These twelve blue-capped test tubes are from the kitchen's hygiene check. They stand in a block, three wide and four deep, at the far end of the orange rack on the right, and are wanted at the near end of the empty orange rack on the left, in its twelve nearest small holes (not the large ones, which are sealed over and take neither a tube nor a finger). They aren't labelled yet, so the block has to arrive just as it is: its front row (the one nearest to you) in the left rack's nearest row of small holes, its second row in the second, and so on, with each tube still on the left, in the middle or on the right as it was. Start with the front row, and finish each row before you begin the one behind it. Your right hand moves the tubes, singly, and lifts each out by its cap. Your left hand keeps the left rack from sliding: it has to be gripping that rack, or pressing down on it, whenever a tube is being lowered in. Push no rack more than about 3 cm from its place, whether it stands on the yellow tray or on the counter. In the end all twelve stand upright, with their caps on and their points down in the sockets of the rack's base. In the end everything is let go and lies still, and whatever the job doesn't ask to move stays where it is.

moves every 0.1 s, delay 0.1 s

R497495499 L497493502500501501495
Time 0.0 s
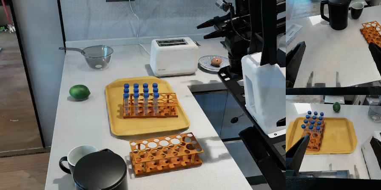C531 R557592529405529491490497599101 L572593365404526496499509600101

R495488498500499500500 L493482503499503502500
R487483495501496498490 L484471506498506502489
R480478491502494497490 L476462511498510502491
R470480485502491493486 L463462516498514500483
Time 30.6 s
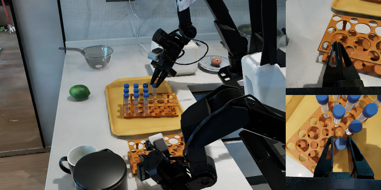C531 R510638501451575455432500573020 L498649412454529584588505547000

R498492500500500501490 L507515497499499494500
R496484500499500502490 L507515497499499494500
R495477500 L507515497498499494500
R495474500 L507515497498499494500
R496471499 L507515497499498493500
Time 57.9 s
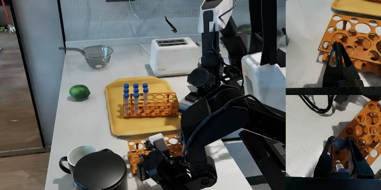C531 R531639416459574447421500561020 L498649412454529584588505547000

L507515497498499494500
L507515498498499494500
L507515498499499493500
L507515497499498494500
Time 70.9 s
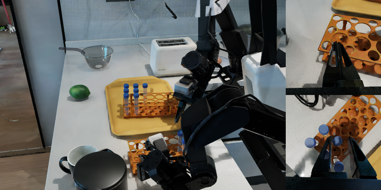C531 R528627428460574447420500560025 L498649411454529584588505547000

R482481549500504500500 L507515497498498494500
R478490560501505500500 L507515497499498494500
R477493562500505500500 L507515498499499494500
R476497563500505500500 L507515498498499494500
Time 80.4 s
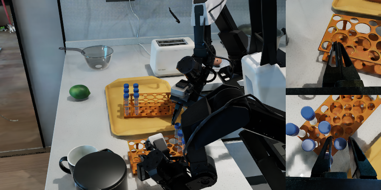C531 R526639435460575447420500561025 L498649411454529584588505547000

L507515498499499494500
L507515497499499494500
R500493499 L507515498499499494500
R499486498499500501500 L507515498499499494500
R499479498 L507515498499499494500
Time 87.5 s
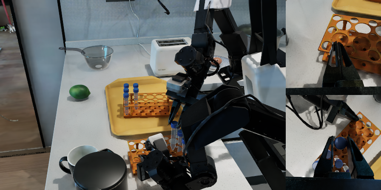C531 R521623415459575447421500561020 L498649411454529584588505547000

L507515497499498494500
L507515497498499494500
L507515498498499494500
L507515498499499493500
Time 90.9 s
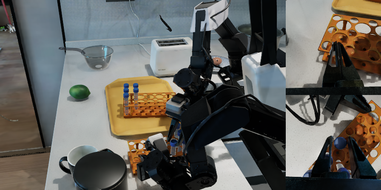C531 R521639414460574447420500561025 L498649411454530584588505547000

R500493499 L507515498499499494500
R500485498 L507515498499499494500
R500479499 L507515498499499494500
R497473498 L507515498499499494500
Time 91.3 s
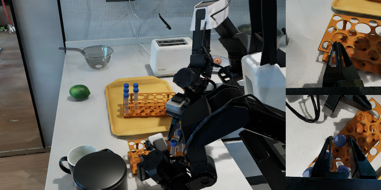C531 R522638415461576448420500560025 L498649411454530584588505547000

R495470508 L507515498499499494500
R493469517499501501500 L507515498499499494500
R486473535499503500500 L507515497499499494500
R481481548500504499500 L507515498499499495500
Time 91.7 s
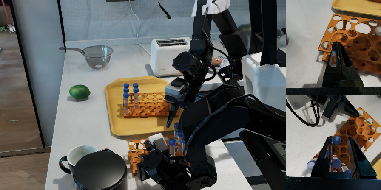C531 R520626418460574446420500561025 L498649411454530584588505547000

R475490561501505500500 L507515498499499495500
R475493564500505500500 L507515497499499494500
R474497566500505500500 L507515497498499494500
R474499566501505500500 L507515498498499494500
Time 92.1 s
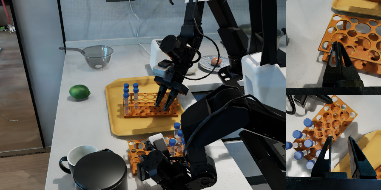C531 R510623443458575449423501564025 L498649412454529584588505547000

R474499566501506500500 L507515498499498494500
R474499566500506500500 L507515498499498494500
R474500567500506501500 L507515497498499494500
R474502567501506501500 L507515497498499494500
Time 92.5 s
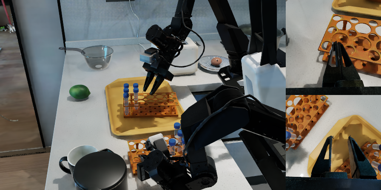C531 R501623467456575451426501568025 L498649411454529584588505547000

R477506561501506500500 L507515498499499493500
R479509555501506500500 L507514498499499494500
R485514541500504500500 L507514498499499494500
R488516530500503500500 L507514497499499494500
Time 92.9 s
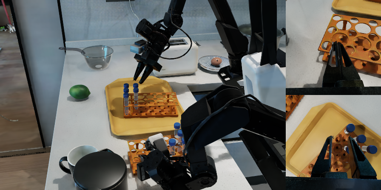C531 R492625487452574453430500572025 L498649411454529584588505547000

R495519516 L507515498498499494500
R498517508 L507514498498499494500
R500512502 L507514498499499494500
R500508501 L507514497499499494500
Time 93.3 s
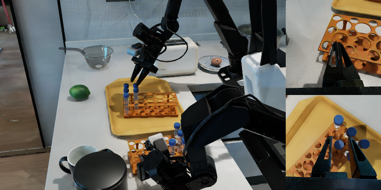C531 R491631491452575454431500573025 L498649411454529584588505547000

R500504500 L507514497499499494500
L507514497499499494500
L507514498499499494500
L507515498499499494500
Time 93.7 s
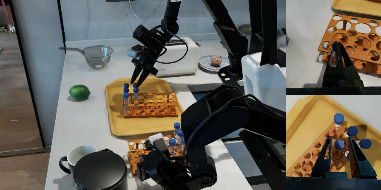C531 R491632491452575454431500573025 L498649411454529584588505547000

L507515497499499494500
L507515498499499494500
L507515498499499494500
L507515498499499494500
R500506502500501499500 L507515497499499494500
R501513503 L507515498499499494500
R502516503 L507515498499499494500
R502516501 L507515497499499494500
R500511500 L507515497499499494500
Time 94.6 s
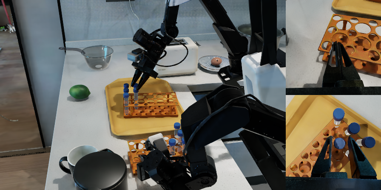C531 R491636492452575455432500573025 L498649411454529584588505547000

R500508500 L507515498499499494500
R500504501500501500486 L507515498499499494500
R500502501500501500486 L507515498499499494500
R500501501500501500491 L507515497499499494500
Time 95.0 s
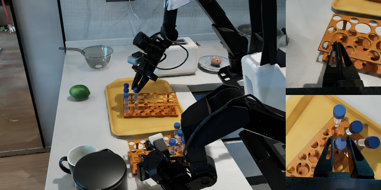C531 R491638492452575455432500573020 L498649411454529584588505547000

R500500500500501499491 L507515498499499494500
R500500500500500499491 L507515498499499494500
R498492499500500501490 L507515497499499494500
R498485499 L507515497499499494500
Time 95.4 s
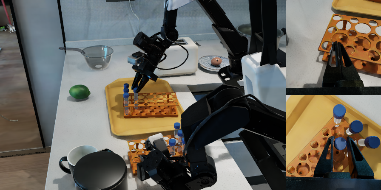C531 R491638492452575455432501573020 L498649411454529584588505547000

R498478498500500502490 L507515497499499494500
R496472498 L507515498499499494500
R496470499 L507515498499499494500
R496468500 L507515498499499494500
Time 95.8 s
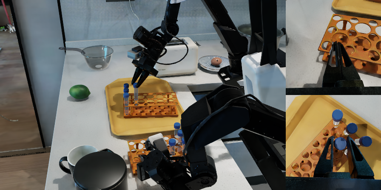C531 R491631492451575455432500574020 L498649411454529584588505547000

R500465492 L507515498499499494500
R504462485500499501490 L507515497499499494500
R512465468499497500490 L507515497499499494500
R517469457499497500490 L507515498499499494500
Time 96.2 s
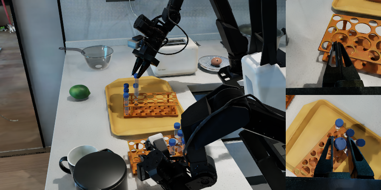C531 R492620489452576456432500574020 L498649411454529584588505547000

R521477447499495500490 L507515498499499494500
R521481445499494501490 L507515498499499494500
R522487444499494501490 L507515497499499494500
R522491443499495501490 L507515497499499494500
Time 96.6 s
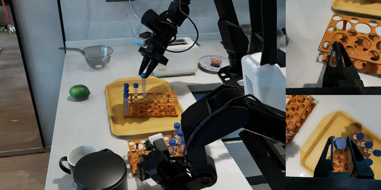C531 R501612469453575454429499570020 L498649411454529584588505547000

R523496442499495500490 L507515498499499494500
R523499442499494500490 L507516498499499494500
R523501443499494500490 L507516497499499494500
R523502443499495500490 L507515498499499494500
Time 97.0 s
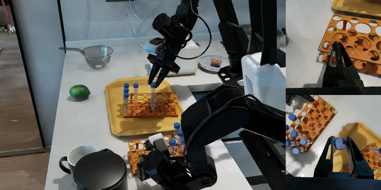C531 R508611450455575451426500567020 L498649411454529584588505547000

R523505445499495500490 L507515498498499494500
R522507446499495500490 L507515497498499494500
R518511456500496500490 L507515497499498494500
R514514465500497500490 L507515498499498494500
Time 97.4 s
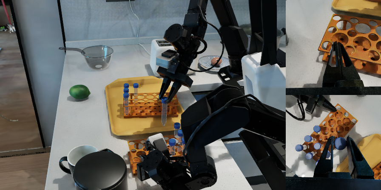C531 R517614429459575448422500562020 L498649411454529584588505547000

R508517481 L507515498498499494500
R503518492 L507515498498499494500
R500514498 L507515498499499494500
R501511500 L507515498499499494500
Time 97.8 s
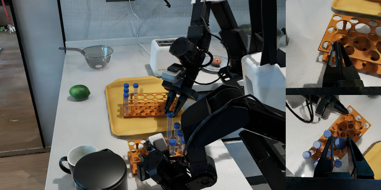C531 R519621424459575448421500561020 L498649411454529584588505547000

R501506499 L507515497499499494500
R500504500 L507515498499499494500
R500502500 L507515498499499494500
L507515497498499494500
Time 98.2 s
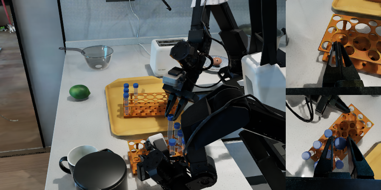C531 R519623424459575448421500561020 L498649411454529584588505547000

L507515497498499494500
L507515497499499494500
L507515498499499494500
L507515498499499494500
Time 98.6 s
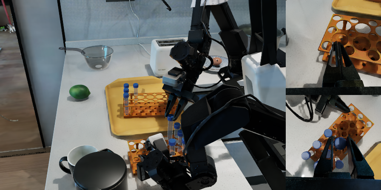C531 R519623424459575447421500561020 L498649411454529584588505547000

L507514498499499494500
L507515498499499494500
R500503500 L507515498499499494500
R501507500499499500490 L507514498499499494500
R501512501 L507514498499499494500
R501515502 L507515497499499494500
R501516501 L507515498499499494500
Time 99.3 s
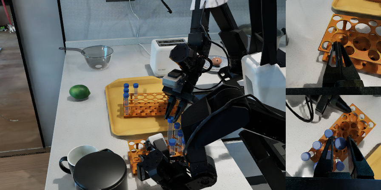C531 R519625423460574446421501561020 L498649411454529584588505547000

R501517500 L507514498498499494500
R501520501 L507514497498499494500
R501523501 L507514498499499494500
R500522501 L507515498499499494500
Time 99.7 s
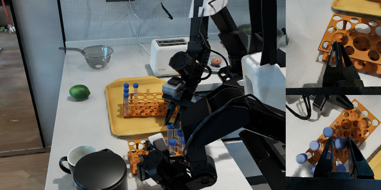C531 R519631423460574446421501561020 L498649411454530584588505547000

R500519500 L507515498499499494500
R500514500 L507515498499499494500
R501512500 L507515498499499494500
R500507500 L507515498499499494500
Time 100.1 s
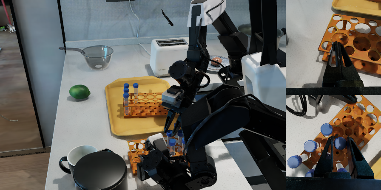C531 R519638423460574446421501561020 L498649411454530584588505547000

R500503501 L507515498499499494500
L507515497499499495500
L507515498499499495500
L507515498499499494500
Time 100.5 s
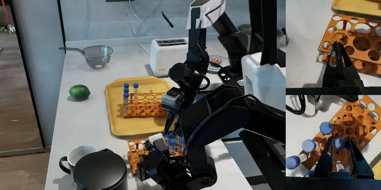C531 R519639423460574446421501561020 L498649411454529584588505547000

L507515498498499494500
L507515497498499494500
L507515497499498494500
R500500500500500500514 L507515498499498494500
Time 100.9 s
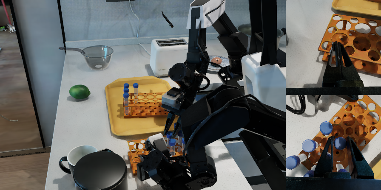C531 R519639423460574446420501561020 L498649411454529584588505547000

R500500500500500500505 L507515498498499494500
L507515498498499494500
L507515498499499493500
L507515498499499494500
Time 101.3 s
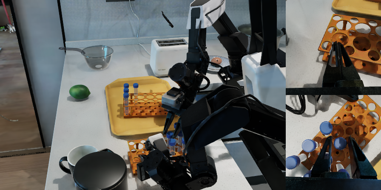C531 R519639423460574446420501561025 L498649411454529584588505547000

L507515497499499494500
L507515497499499494500
R500493499 L507514498499499494500
R500486498499500501500 L507514498498499494500
R499478498 L507514498498499494500
R499474498 L507514498499499494500
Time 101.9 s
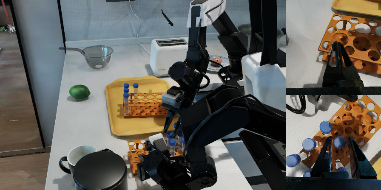C531 R519637424460575447420501561025 L498649411454529584588505547000

R496471508 L507514498499499494500
R494468517500501501500 L507515498499499494500
R487472535500503500500 L507515497499499494500
R483481549500504499500 L507515498499499494500
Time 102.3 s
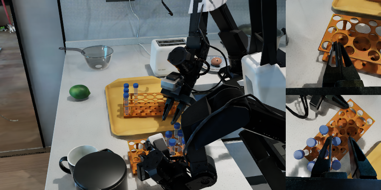C531 R518626428459574446421501561025 L498649411454530584588505547000

R478491561501505499500 L507515498499499494500
R477495565501505500500 L507515497499499494500
R476497566501506500500 L507515497499499494500
R476498566501506500500 L507515498499499494500
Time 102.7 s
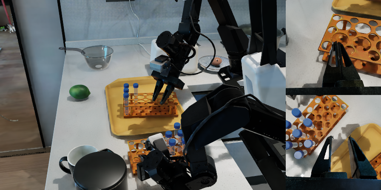C531 R509623453458575449424501565025 L498649411454530584588505547000

R476499566500506500500 L507515498499499494500
R476499567500506501500 L507515498499499494500
R476501567501506501500 L507515498499499494500
R475502567501506500500 L507515498499499494500
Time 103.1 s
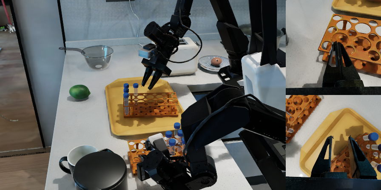C531 R500623477455574451427501568025 L498649411454530584588505547000

R478507561501506499500 L507515498499499494500
R480510555501506499500 L507515497499499494500
R485513540500504500500 L507515498499499494500
R489517531501503500500 L507515498499499494500
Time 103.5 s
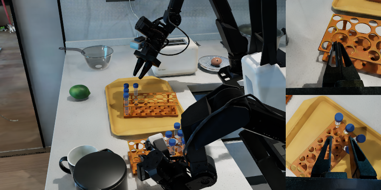C531 R493625495452574453431501572025 L498649411454530584588505547000

R494517516 L507515497499499494500
R497516507 L507515498499499494500
R500512501 L507515498499499494500
R501509500 L507515498499499494500
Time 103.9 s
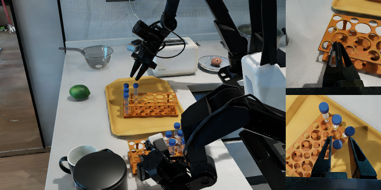C531 R490631501451575455432500573025 L498649411454530584588505547000

R501504500 L507515497499499494500
L507515497499499494500
L507515498499499494500
L507515498499499494500
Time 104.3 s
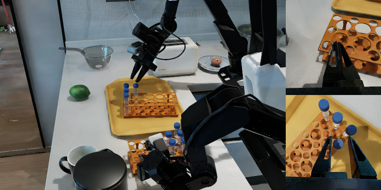C531 R490632501451575455432500573025 L498649411454529584588505547000

L507516497499499494500
L507516498499499494500
L507515498499499494500
L507515497498499494500
R501506500500501499500 L507515498498499494500
R501512500 L507515498499499494500
R502515499 L507515498499499494500
R502515499 L507515498499499494500
R501511500 L507515497499499494500
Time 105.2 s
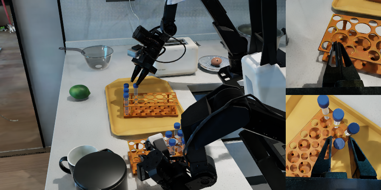C531 R491636501451575455432500573025 L498649411454530584588505547000

R500509500 L507515497499499494500
R500504500501501500486 L507515498499499494500
R500502500501501500486 L507515498499499494500
R500500500500501499491 L507515498499499494500
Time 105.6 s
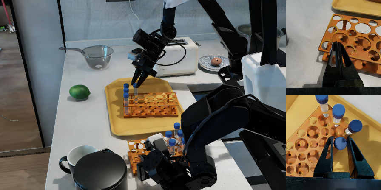C531 R491639501451575455432500574020 L498649411454529584588505547000

R500500501500501499491 L507515498499499494500
R499499500500501500491 L507515498499499494500
R498492499 L507515497499499494500
R496484499500500502490 L507515498499499494500
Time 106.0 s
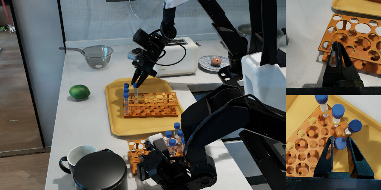C531 R491639502451575456433500574020 L498649411454529584588505547000

R497478500 L507515498498499494500
R497473500 L507515497498499494500
R496470499 L507515498499499494500
R496469499 L507515497499498494500
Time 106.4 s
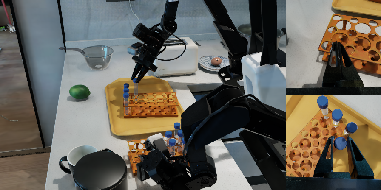C531 R491630502451575456433500574020 L498649411454530584588505547000

R500466492 L507515497499499494500
R504463486 L507515498498499494500
R511465468499497501490 L507515498499499494500
R516469456499496500490 L507515498499499494500
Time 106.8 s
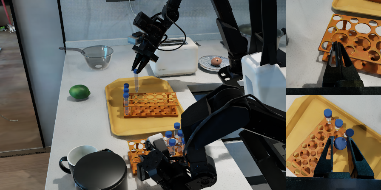C531 R492620498451576456433500574020 L498649411454529584588505547000

R520477447499494500490 L507515497499499494500
R520481445499494501490 L507515497499499494500
R520488444499495501490 L507515498499499494500
R520491443499495500490 L507515498499499494500
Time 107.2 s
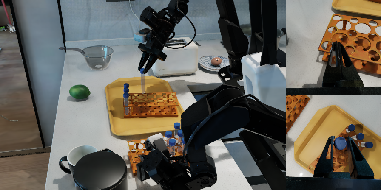C531 R500612478453576454430500571020 L498649411454529584588505547000

R520495443498494500490 L507515497499499494500
R521498443499494500490 L507515497499499494500
R521502444499494500490 L507515498498499494500
R521502443499494500490 L507515498498499494500
